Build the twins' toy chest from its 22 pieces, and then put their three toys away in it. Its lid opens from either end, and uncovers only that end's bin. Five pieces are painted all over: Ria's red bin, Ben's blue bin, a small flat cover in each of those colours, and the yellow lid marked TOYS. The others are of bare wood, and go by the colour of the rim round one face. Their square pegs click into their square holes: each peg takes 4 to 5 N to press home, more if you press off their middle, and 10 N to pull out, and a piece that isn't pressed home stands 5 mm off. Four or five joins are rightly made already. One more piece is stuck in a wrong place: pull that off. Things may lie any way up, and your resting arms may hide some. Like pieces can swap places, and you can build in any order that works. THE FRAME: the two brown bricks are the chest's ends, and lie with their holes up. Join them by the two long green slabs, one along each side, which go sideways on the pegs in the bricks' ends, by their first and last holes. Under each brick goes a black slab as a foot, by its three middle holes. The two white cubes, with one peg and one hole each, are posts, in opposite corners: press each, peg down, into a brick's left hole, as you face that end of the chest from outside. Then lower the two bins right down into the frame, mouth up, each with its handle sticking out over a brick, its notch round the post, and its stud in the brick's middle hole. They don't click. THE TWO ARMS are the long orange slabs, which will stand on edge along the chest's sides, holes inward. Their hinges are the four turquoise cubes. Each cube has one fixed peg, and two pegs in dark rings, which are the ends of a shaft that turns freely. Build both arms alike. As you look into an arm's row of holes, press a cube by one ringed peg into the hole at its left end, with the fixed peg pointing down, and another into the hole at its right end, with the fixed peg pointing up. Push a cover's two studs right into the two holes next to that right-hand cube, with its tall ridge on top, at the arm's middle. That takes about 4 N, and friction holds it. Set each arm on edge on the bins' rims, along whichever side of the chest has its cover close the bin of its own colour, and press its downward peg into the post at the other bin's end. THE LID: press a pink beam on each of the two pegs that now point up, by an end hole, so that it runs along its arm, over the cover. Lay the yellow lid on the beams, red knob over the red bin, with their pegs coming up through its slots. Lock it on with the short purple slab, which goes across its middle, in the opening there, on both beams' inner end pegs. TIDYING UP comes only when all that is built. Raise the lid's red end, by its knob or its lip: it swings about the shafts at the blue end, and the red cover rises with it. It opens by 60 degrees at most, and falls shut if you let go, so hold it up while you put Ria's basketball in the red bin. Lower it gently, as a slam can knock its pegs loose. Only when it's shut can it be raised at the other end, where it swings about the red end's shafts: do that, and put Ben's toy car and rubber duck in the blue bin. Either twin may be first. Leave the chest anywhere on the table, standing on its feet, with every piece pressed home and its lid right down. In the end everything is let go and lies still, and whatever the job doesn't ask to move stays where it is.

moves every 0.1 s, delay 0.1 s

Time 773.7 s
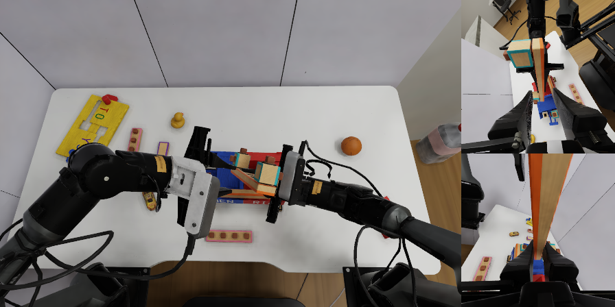C567 R500653306406518530521458589016 L496628294571568518480544412039

R498501499
R498501499
R498501499
R499501499
R499501499
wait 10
L506507502500501501500
L511512503500502501500
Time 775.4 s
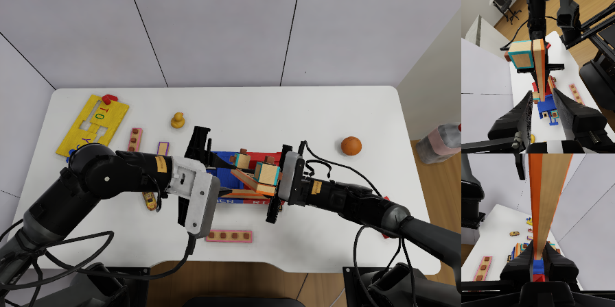C567 R500653306406518530521459589016 L496628294571568518481544412039

L514515504
L513515505500503501500
L509511504
L508509503
